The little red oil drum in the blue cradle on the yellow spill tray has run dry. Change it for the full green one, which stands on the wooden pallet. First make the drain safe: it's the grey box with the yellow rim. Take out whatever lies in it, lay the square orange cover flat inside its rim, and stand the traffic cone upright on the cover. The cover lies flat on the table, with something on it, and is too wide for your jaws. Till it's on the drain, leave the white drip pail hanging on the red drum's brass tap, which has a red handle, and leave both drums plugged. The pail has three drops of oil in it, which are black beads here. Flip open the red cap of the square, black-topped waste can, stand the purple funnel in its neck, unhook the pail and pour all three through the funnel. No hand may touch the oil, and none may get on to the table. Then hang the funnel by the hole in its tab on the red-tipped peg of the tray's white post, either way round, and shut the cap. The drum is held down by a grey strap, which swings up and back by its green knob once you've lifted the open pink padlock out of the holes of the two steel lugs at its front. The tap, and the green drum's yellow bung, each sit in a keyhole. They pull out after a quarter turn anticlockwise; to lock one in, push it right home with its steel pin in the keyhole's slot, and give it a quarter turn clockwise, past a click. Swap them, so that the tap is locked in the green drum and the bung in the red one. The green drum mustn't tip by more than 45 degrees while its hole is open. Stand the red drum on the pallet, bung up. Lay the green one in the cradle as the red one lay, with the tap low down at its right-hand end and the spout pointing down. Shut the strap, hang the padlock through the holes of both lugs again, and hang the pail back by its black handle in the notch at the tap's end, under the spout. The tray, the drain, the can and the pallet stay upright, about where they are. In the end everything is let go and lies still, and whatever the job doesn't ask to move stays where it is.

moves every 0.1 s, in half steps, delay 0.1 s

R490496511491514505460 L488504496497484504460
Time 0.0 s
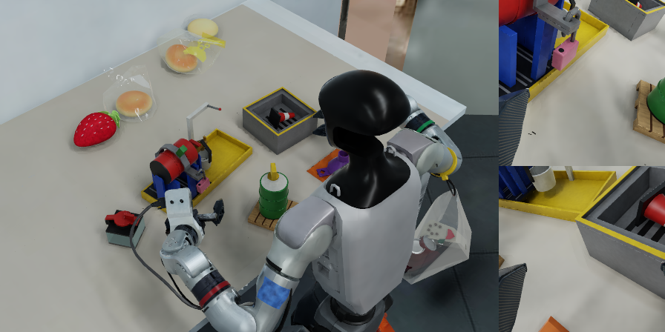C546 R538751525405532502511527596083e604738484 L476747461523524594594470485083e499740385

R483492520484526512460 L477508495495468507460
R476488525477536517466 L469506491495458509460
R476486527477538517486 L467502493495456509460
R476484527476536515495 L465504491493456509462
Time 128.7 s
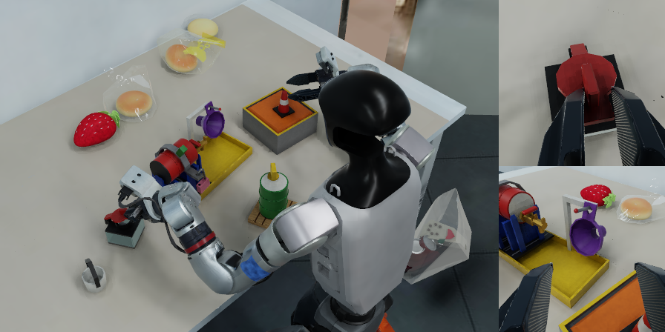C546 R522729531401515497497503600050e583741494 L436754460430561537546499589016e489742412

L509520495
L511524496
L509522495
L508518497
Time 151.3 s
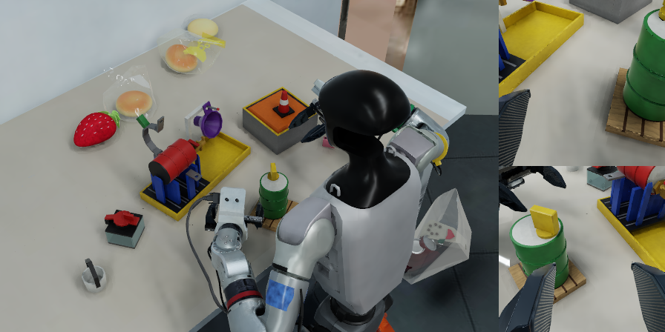C546 R525736499418529451449502586046e599733493 L496751463517528595599498483082e505736375

L548502491510510497500
L546502491510508497500
L539500494508508497500
L533500495508506497500
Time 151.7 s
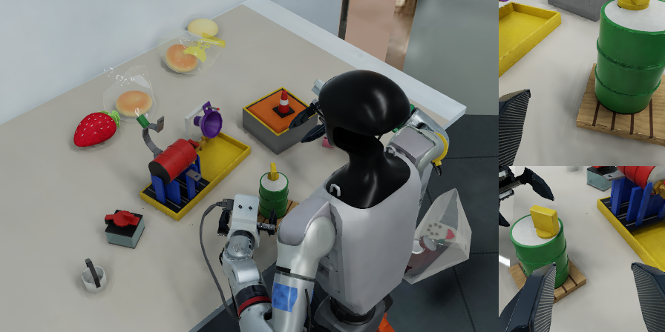C546 R525736499418529451449502586046e599733493 L503753462522525594598499478082e509736374

L529498496507506497500
L525498496507504497500
L525496496507504497500
L523496495507504495500
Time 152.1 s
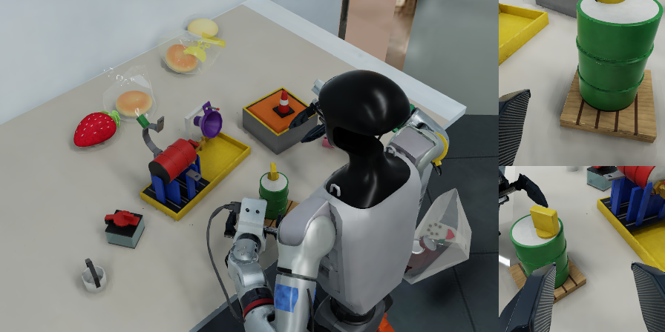C546 R525736499418529451449502586046e599733493 L507754461524524594597500475082e511736373

L523498495507504495500
L519496497505502495500
L514494498505500497500
L510490499505500497500
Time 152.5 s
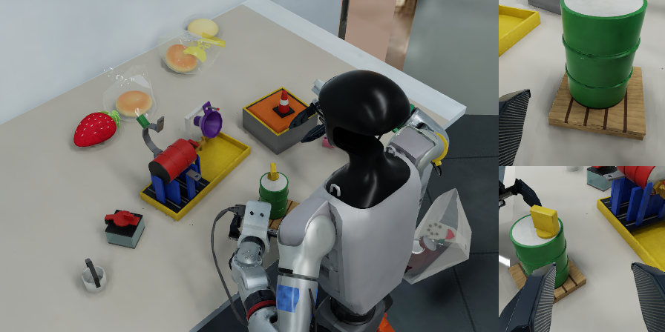C546 R525736499418529451449502586046e599733493 L509755460526524594596500473082e512736372

L508488499505500495500
L508488501505500495500
L508488501505500495500
L506490501505500497500
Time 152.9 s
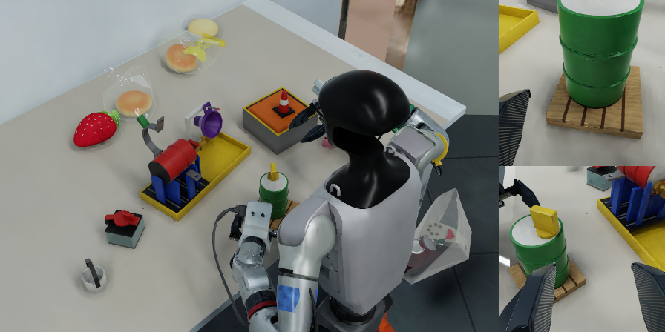C546 R525736499418529451449502586046e599733493 L510755460526524594596500473082e513736372

L504494499
L502496500
hold
hold
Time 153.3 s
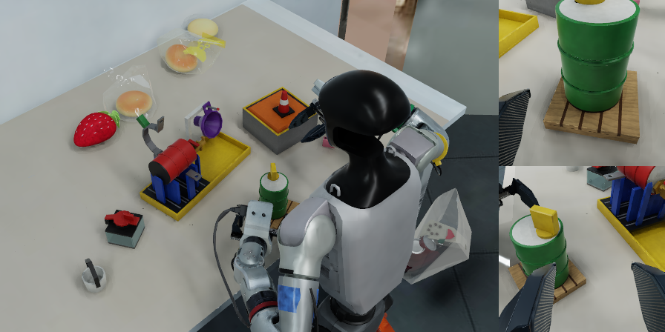C546 R525736499418529451449502586046e599733493 L510754460526522594596499474082e513736372

hold
L509516524500496500500
L515530547500492500500
L516536545498492502500
L515534537494492501500
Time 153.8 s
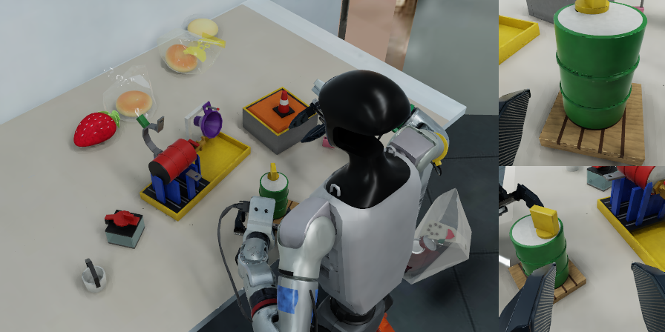C546 R525736499418529451449502586046e599733493 L512755465523519595597499476082e514740376

L513528536496492501500
L511522538498492502500
L509520524496494501500
L508516517496496501500
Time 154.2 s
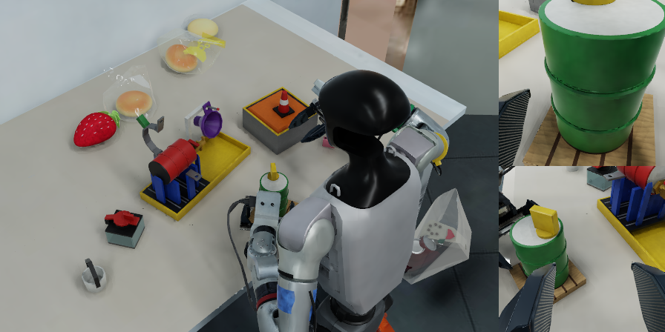C546 R525736499418529451449502586046e599733493 L514759472518520596598498482082e515745381

L506512517496496501500
L505510519
L506512517498496502500
L504512517
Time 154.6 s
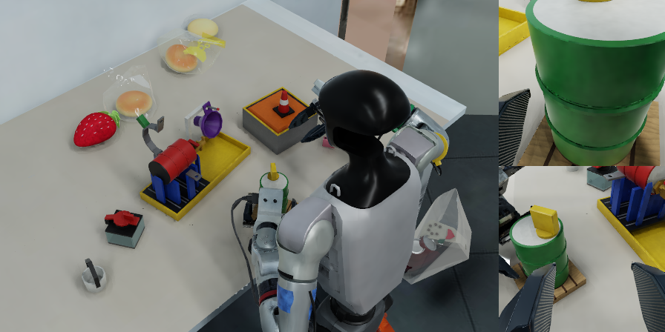C546 R525736499418529451449502586046e599733493 L514760475516521596599498484082e515747384

L504510517498496502500
L504508517498496502500
L504506511
L503506505
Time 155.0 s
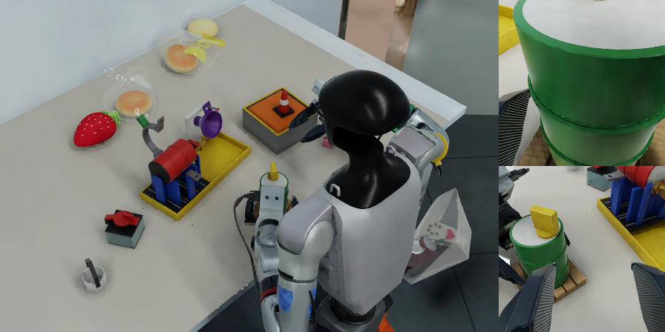C546 R525736499418529451449502586046e599733493 L515761478514521597599498486082e516749386

L504504503
L502502502
hold
hold
hold
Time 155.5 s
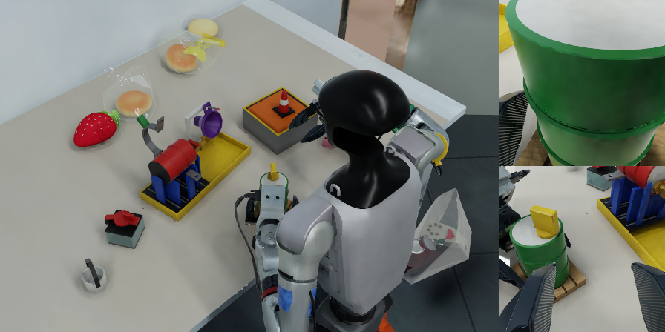C546 R525736499418529451449502586046e599733493 L515761478514522597599498487082e516749387

L502502500500500502470
L500502500500500502470
L500500500500500500482
L502500500500502500488
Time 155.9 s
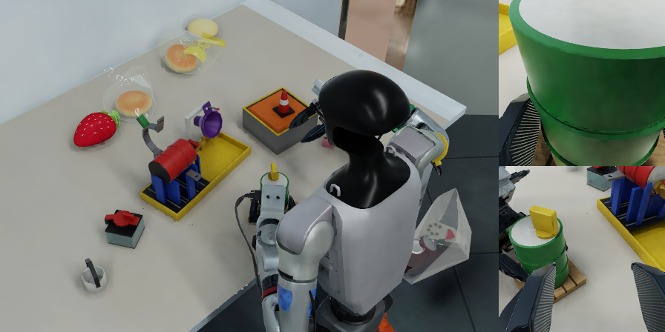C546 R525736499418529451449502586046e599733493 L515762478513522597599499487065e516749387

L502500500500502500488
L502500500500500500488
hold
hold
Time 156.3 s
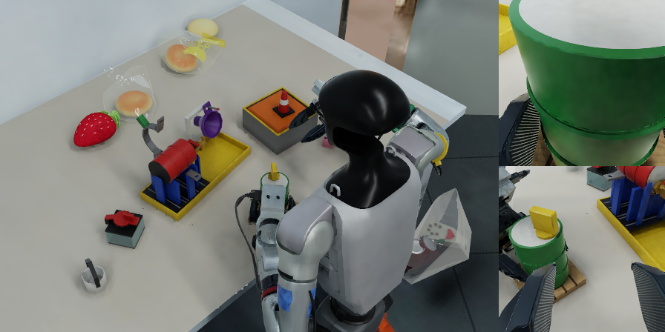C546 R525736499418529451449502586046e599733493 L515762478513522597599499487065e516749387

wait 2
R485490476502504498500 L498490500
R471480451503506496500 L496480497
R464474432503506494500 L496470499
R458480431501508494500 L480470497504496499490
R451488432499510492500 L468472497506494499490
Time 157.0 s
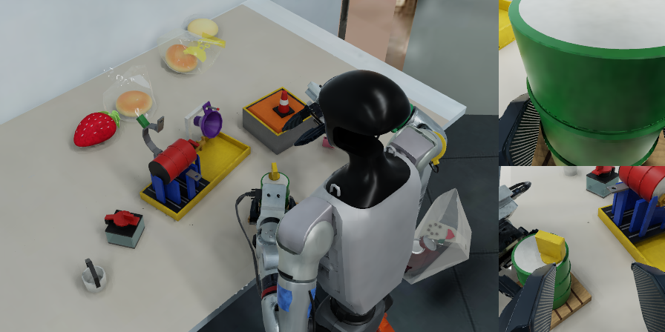C546 R520732492416532455453500588046e597733495 L515761477513526596599499487065e516749387

R447496436499512492500 L460476494508492501490
R442512443500512488500 L443480490508490501490
R439524451500512486500 L425482487508486501490
R441528459500512484500 L417482486508484501490
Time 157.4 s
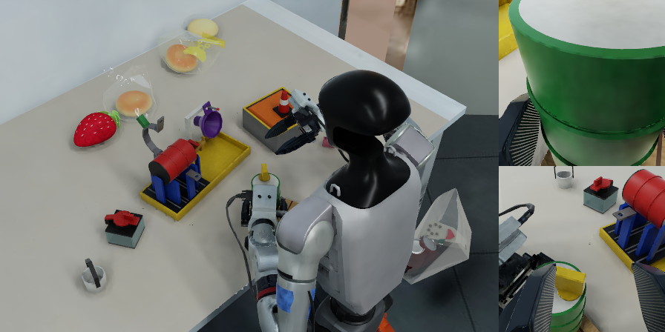C546 R509728482414533462460500591046e585735498 L508760475509526596600498491065e514748385

R462528470500508486500 L437484491508486501490
R467526479502506488500e465496503 L449484492508490501490
R468526487501508490500e477492505 L453484493508492501490
R464518481499504494500 L451484493508490501490
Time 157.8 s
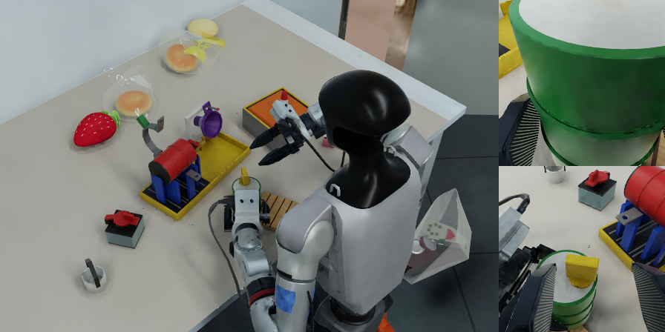C546 R502732477414539468465501594046e574736498 L499761473502526597600497498065e513747384

R470516481499504496500 L456482496508492503490
R476512486 L462482496508494503490
R479512489501502496500e486494502 L468482497508494503490
R481512491e489490504 L470480498508494503490
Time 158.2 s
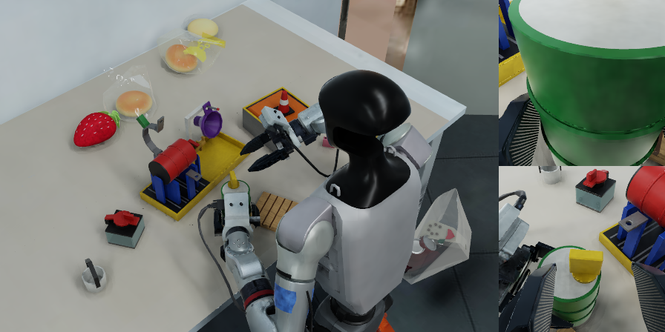C546 R497734475414540470468501595046e569736498 L493762472499526597600497502065e512746384

R482508487498502498500 L472478500508494503490
R482508487 L472480500508496503490
R484506487500502498500 L472480500508496503490
R489506492 L478482501507496505490
